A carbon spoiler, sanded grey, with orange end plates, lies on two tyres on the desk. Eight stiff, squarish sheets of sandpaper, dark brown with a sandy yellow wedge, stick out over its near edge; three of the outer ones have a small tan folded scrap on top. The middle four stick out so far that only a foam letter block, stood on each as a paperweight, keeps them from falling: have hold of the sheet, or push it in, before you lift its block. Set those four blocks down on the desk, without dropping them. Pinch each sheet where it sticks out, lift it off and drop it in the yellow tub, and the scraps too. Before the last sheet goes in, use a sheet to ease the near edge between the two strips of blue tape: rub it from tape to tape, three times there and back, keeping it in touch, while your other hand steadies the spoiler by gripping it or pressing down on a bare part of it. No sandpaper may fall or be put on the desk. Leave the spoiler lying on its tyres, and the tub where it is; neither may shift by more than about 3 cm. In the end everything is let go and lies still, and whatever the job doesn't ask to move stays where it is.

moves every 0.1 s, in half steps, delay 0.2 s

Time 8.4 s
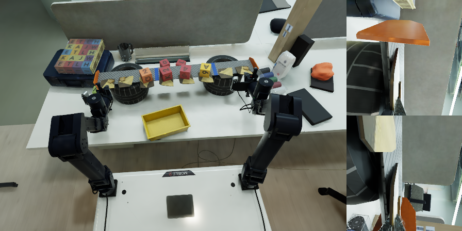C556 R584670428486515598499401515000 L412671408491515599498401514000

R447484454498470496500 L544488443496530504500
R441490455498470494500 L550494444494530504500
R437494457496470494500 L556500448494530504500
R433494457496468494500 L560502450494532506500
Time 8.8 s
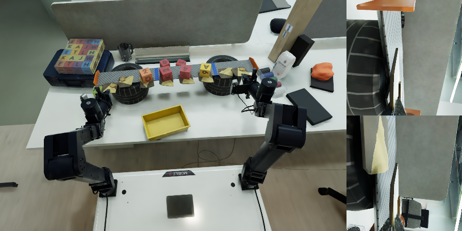C556 R576667420471517594495401516000 L419668397507518598501402518000

R431500457498468494500 L564506453494532506500
R429502456498466494500 L566506455496532504500
R429502458498466496500 L565508457496532504500
R431502459498466496500 L567510459496530504500
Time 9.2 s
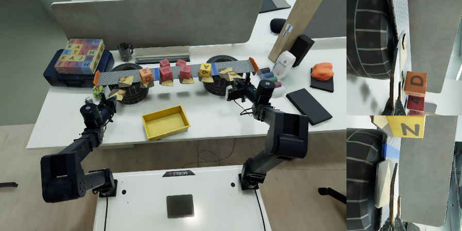C556 R564667412454520587489402517000 L430669388524522595507402521000

R429506456496468494500 L569510461496530504500
R431506457496468494500 L567512463496530504500
R431506459498468494500 L567512463496532504500
R431508459498468496500 L567512463496532504500
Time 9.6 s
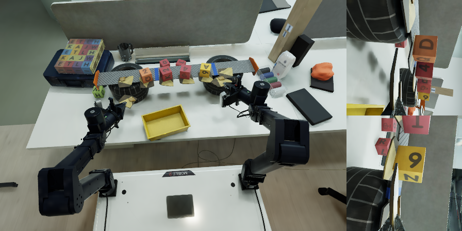C556 R551667405438523575483403516000 L442672381541526588512403523000

R431508459498468496500 L569512463496530504500
R433508459498468496500 L567514465496530504500
R433508459498466496500 L567516467496530504500
R433506459498466496500 L565518469496530504500
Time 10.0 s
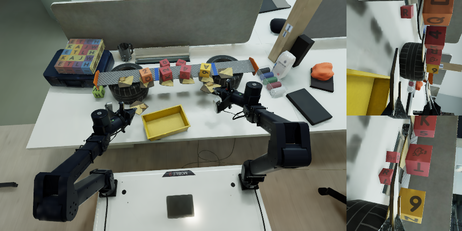C556 R540669399427526563479403515000 L453674375554530579517405524000

R431506461498466496500 L560522474494526506500
R433510461498468496500 L554526478491524507500
R433512461498468496500 L539530489487516515500
R433512461498466496500 L526534498484512523500
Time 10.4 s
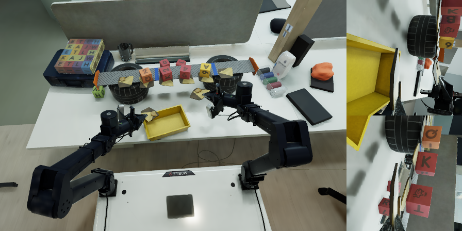C556 R527670392417529547474404513000 L465679369566536566524407526000

R433514461498466498500 L516540505478506528500
R435516461498466498500 L510544505473502532500
R437518461498468498500 L508546507473500534500
R437520463498468498500 L506548506473502536500
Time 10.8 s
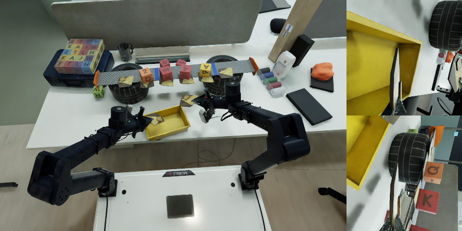C556 R513674385409533527469406509000 L470687369562556554541417538000

R446526468498470494500 L502530502484502523500
R454532472499474490500 L498512500493500510500
R467538479498482480500 L500500500
R477542484498488472500 L502496502
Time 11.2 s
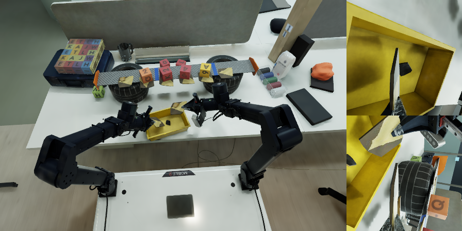C556 R503679379408537510463407505000 L470693370553571546553430548000

R490528493500494480500 L502496502
R494528496498496478500 L502496502
R494528498500496474500 L502496502
R494530496500498472500 L502496502
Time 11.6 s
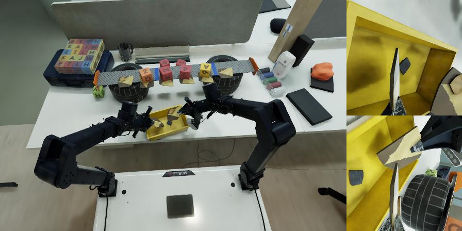C556 R500685378413549505451413504000 L470693370552572546553430548000

R498522496499498482500
R498516498499498486500
R498514498499498488500
R496516496499498486500
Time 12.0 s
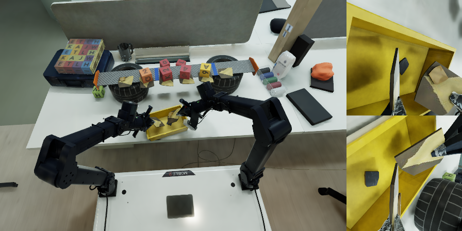C556 R499689378421561504439421504000 L471693370553571546553430548000

R496518496499498484500
R496516498499498484500
R498514498499498486500
R500508496499498492500
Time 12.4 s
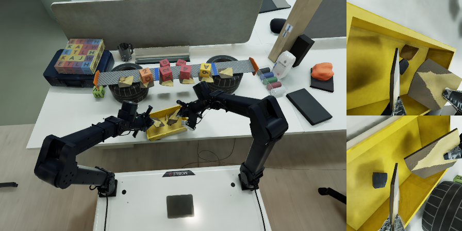C556 R498692378427568504432427505000 L471693370553571546553430548000

R500504496
hold
hold
hold
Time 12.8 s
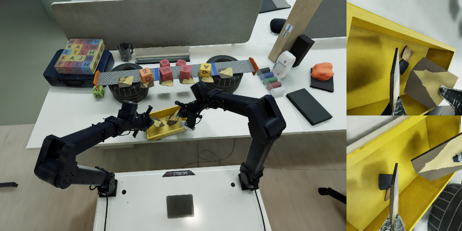C556 R498694378431572503428430505000 L471693370553571546553430548000

hold
R500498498500498502532 L500500500500500500532
R500498498500498502532 L500500500500500500532
R502488498500500502523 L498492498500500500523
R504478498500500502505 L498484498500500500505
R514462503502504502500 L492468499504498498500
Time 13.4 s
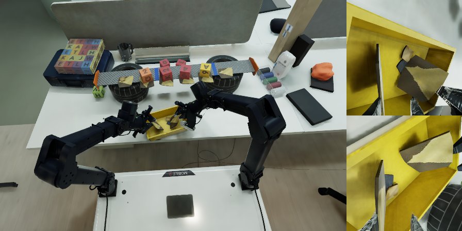C556 R498694377431572503428430504030 L471693370553571546553430548029

R520450506504508506500 L486460501506494498500
R535452513505516508500 L477456508510488495500
R545456517507524513500 L469456516513480493500
R554466524509530515500 L458462525517474491500
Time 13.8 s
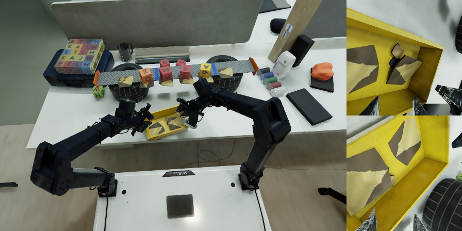C556 R502686379429570508430428506032 L469685370553568551550427546031

R558470532511532517500 L453468533521470490500
R560472535513534517500 L451472538523468488500
R560474535513534517500 L449470542525468488500
R559474537513534517500 L447470544527468488500
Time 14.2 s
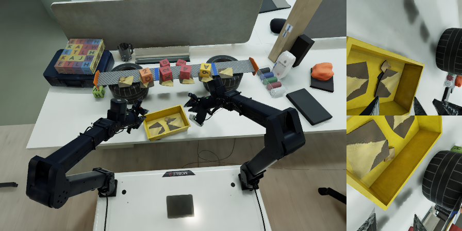C556 R513681383427563527439422514032 L461679375546559567538419545031

R563476539515536517500 L447470544527468488500
R563478537515536517500 L447470544527468488500
R563478539515536515500 L446470546527468488500
R565476539515536515500 L446472546527468486500
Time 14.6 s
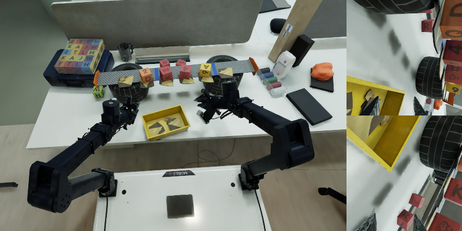C556 R525678389429553547450415520032 L451675382534544583524411538031

R567476539515536517500 L446474546529468486500
R567476539515536517500 L446474546529468488500
R567476539517536517500 L446474546529468488500
R569476539517536517500 L450474548529468488500
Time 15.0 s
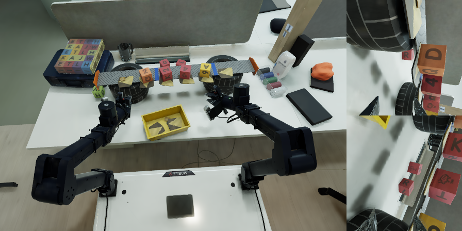C556 R535675395436544563461411523032 L442672390521531593512405529031

R569476539517536517500 L454478549527470488500
R569476541517536517500 L470480530519480491500
R569478541515536517500 L485480511512490495500
R546482528511526511500 L496486504508498499500
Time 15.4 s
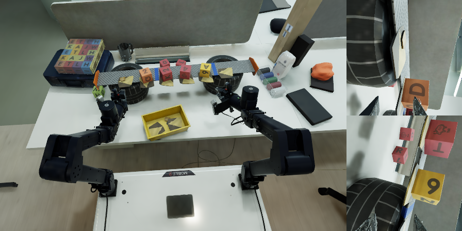C556 R549672402449530581477405521032 L433670399503516599501401516031

R538484523511522511500 L498494502
R540488523511522511500 L498496500
R542488525509522511500 L498496500
R529486518508516507500
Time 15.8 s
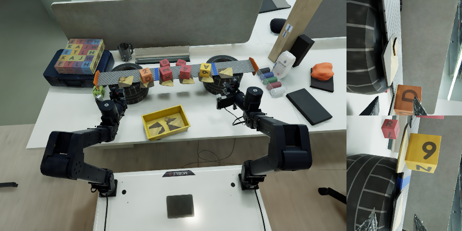C556 R557671407460523589486403519032 L433668399502513599500401513031

R523488516508514507500
R523488516508514507500
R525488516508514507500
R521488516508512505500
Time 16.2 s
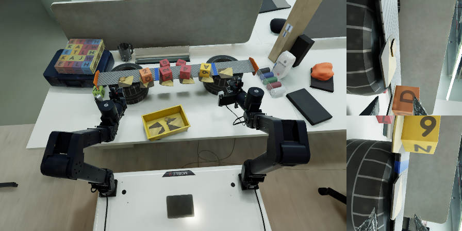C556 R561671410467520592491402518032 L433668399502512599500401512031

R519488515508512505500
R519486513508510505500
R519486513508510505500
R517486511508510505500
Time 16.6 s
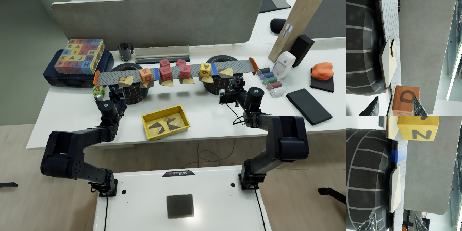C556 R564671412471517594494402516032 L433668399502513599500401513031

R512488507506508504500
R508488505506504502500
R506490502
R506490502
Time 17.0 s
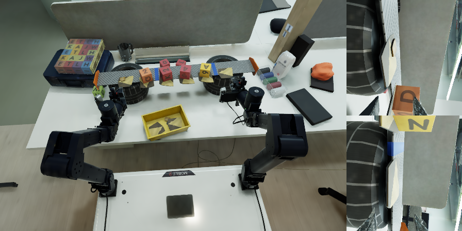C556 R565670413474516595496401515032 L433668399502513599500401513031

R504490502
R504492500
R502496500
hold
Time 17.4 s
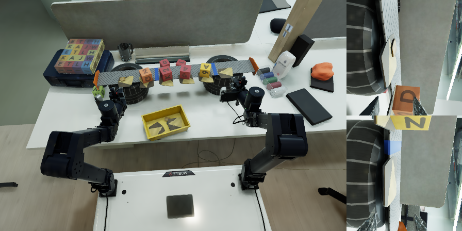C556 R565669414474514596496401514032 L433668399502513599500401513031

hold
hold
hold
R497512512 L501510510
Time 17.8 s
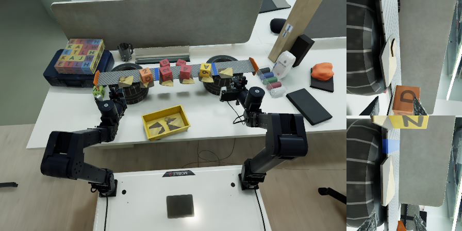C556 R566669414475514596496401513032 L433668399502513599500401513031

R494526526 L500522520
R493526534 L502522528
R491512535 L502510530
R491500537 L502502532
R489500537 L500498532
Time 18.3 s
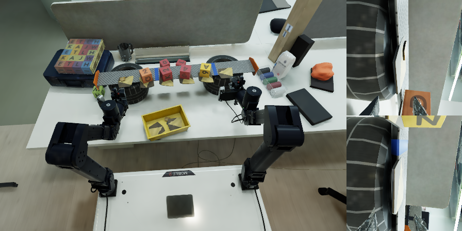C556 R565673419475514596496401514032 L433673404502514599500401514031

R494500524 L500496520
R494502520 L501496518
R494500522 L500496520
R494502522 L500496520
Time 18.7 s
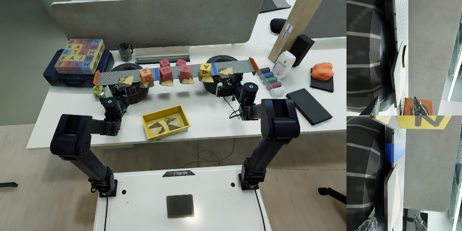C556 R563673425475513596496401513032 L433674408502513599500401513031

R495506516 L501496514
R497506508 L501498512
R498504502 L501498514
R500504500 L501500516
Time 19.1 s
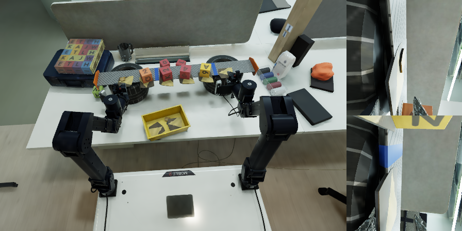C556 R563673428475513596496401512032 L433673411502513599500401513031

R500504500 L501500516
L499502512
R500504500 L500502506
hold
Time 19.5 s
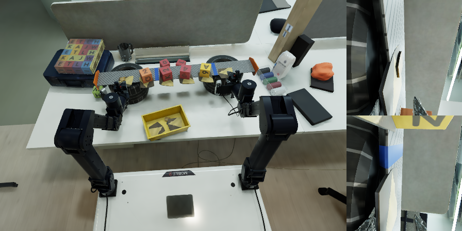C556 R563673428475513596496401513032 L433673414502512599500401512031

hold
hold
hold
R500500500498500500468 L500500502498500500469
R500500500498500500468 L502500500498500500469
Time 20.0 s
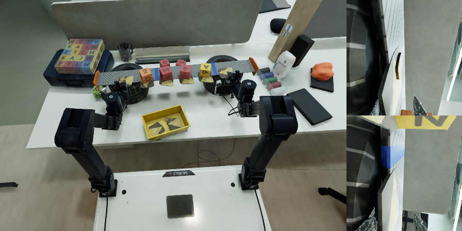C556 R563673428475514596496401513032 L433673414502512599500401512031

R500500500500500500482 L500500500500500500482
hold
hold
hold
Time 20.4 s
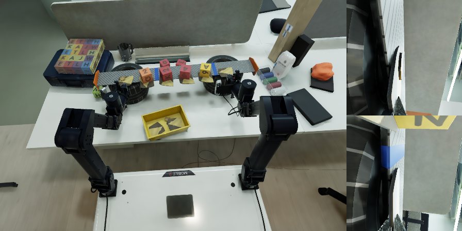C556 R563673428475514596496401513000 L433673414502512599500401512000

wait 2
R500496496 L502498496
R501492492 L503494492
R498482478498494500500 L504488480498504500500
R494474467498490498500 L506484470496508500500
R485470455498480496500 L513478457496516502500
R480472446496474496500 L518476449496520502500
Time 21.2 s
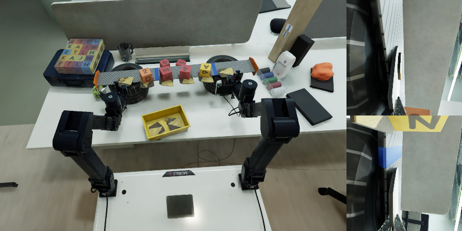C556 R562671425473514595496401514000 L433672412503514599500401514000

R466480441496468494500 L526484444496526504500
R458484441496466494500 L533490440494528504500
R450494442494466494500 L539496441494530504500
R446496446494466494500 L540498443494530504500
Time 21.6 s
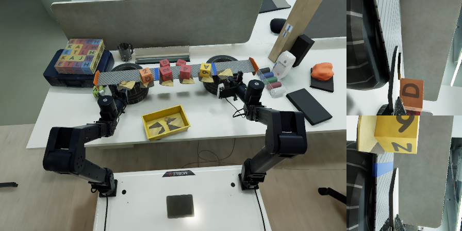C556 R557665414457516589491401514000 L438669400519518597504402517000

R442502447494466494500 L542504445492528503500
R440504449494466494500 L544506445494528504500
R438508451494466494500 L546508447494528504500
R437510453494466494500 L548508449494528504500
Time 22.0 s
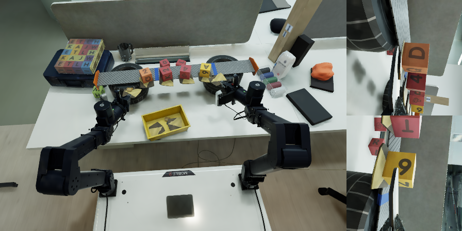C556 R549664406443520579486402514000 L444669391533522592509402520000

R437512455496466496500 L548510451494528504500
R435510455496466496500 L550514452494528504500
R433510457496466494500 L552516452494530504500
R433512457496466494500 L552516454494530504500
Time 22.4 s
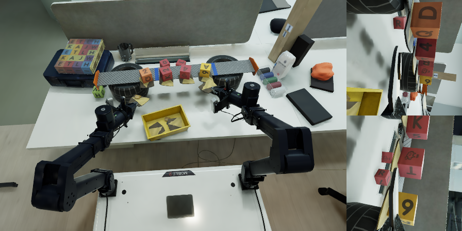C556 R537665398428524565481403514000 L453671381548527583515404522000

R435512459498466496500 L552520456494528504500
R435514461496466496500 L550524456494528504500
R435516463496466496500 L543530465491524507500
R437516463498466496500 L538532475489522511500
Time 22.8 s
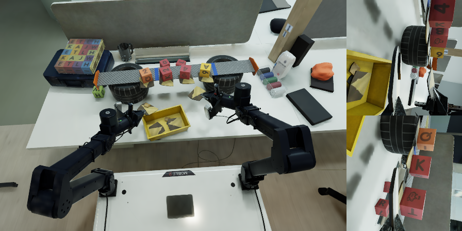C556 R523668389416528546474404512000 L464676371563533570522405524000

R437522463498466496500 L527536486483514517500
R438522465496466496500 L520536496480510523500
R440526467496466496500 L512540505478504528500
R442528468496466496500 L508544507475500532500
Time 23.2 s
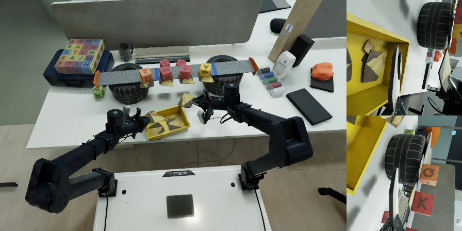C556 R513672384410531530470405509000 L469682368567544560532410530000

R450534470497470492500 L503542508473498532500
R458538475497474488500 L503542508473498532500
R469544484498480478500 L500528504484500521500
R479546488496486472500 L498512500493500510500
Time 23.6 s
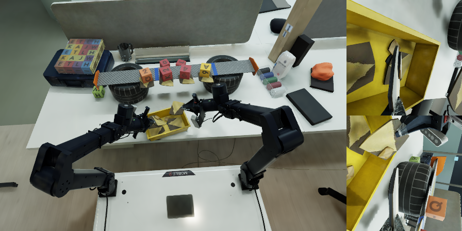C556 R502679378408537511463407505000 L471691369556568548550426545000

R490532493498494478500
R496532494498496476500 L502494504
R494530498498498474500 L502494504
R494530498498498472500 L500496504
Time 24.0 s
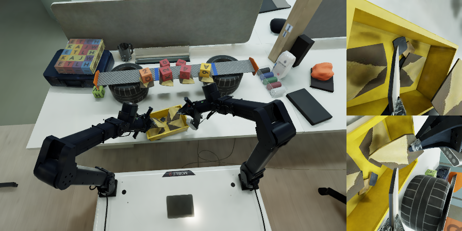C556 R499685377414551505450414504000 L471693369553571546553430548000

R498520496497498482500
R500518496497498486500
R498518498497498486500
R496518498497498484500
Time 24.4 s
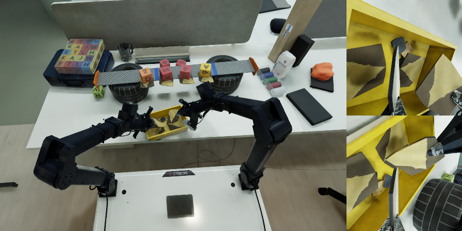C556 R498689377421561504439421504000 L471693369553571546553430547000

R498518496499498484500
R498518496499498484500
R498516496497500486500
R500508496499500492500
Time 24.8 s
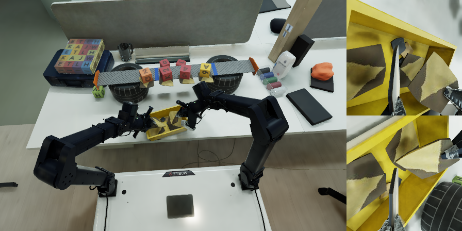C556 R497692377428569504431428504000 L471693369553571546553430547000

R500504496
hold
hold
hold
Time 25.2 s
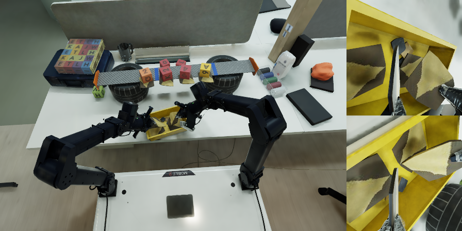C556 R497693377430571504429430504000 L471693369553571546553430547000

R500500498498498500532 L500500500500500500540
R500500498498498500532 L500498500500500500540
R502490498498498500523 L498490500500500500540
R504482498498498502505 L498480498500500500528
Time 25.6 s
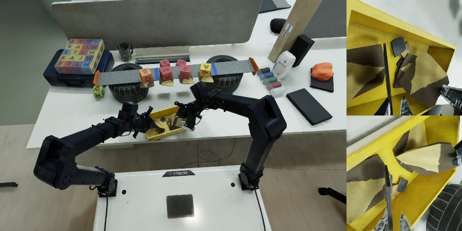C556 R497693377431572504428430504028 L471693369553571546553430547030

R502466500500502504500 L496462500502500504515
R502452502503506508500 L494452504503500510506
R495444512505512514500 L491448517504500520500
R489446519507518519500 L490450523502502526500
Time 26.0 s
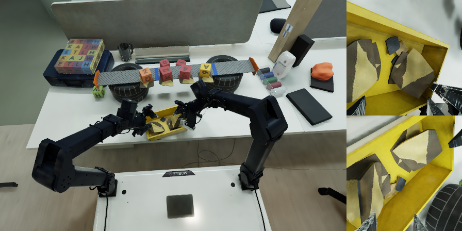C556 R498689377430571504429429505032 L471686370551572547554430547058

R480452527508524525500 L489454535503502534500
R473456534510528529500 L487460541503502538500
R469460542512530529500 L486464547503502540500
R466458546514530529500 L484464551505502540500
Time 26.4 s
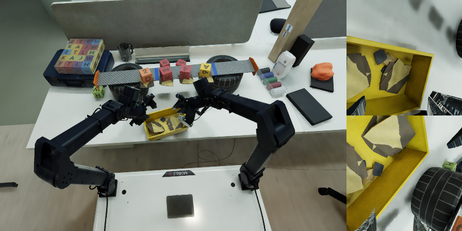C556 R495681381422561517440421510032 L470675377538578550567440544058

R466458546514532529500 L484466551505502540500
R468460546514532531500 L484466553505500542500
R468466548512532531500 L484468553505500542500
R468466550512532531500 L484468553505502540500
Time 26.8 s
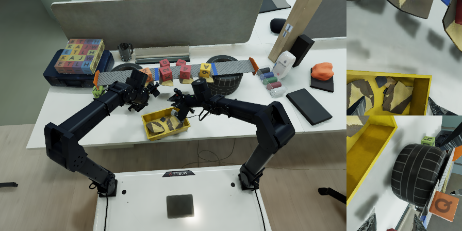C556 R489675387419547534454412513032 L468668387521583552578454542058

R466466550514532531500 L482468555505502540500
R466468548514532531500 L482468555505502540500
R481476533510522521500 L486482531502500528500
R484476529508518521500 L486488527500500526500
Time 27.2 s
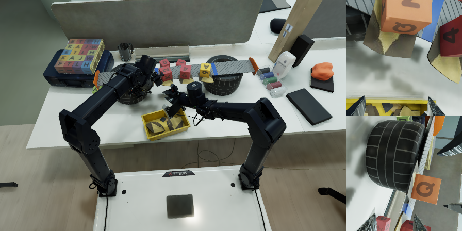C556 R482672396421529554474404513032 L466661401499583556588474540058

R482474531510518521500 L488486531502500524500
R480478529510518521500 L487486535504500524500
R488478521507514515500 L491490519501500518500
R497480514505508510500 L491494515501500516500
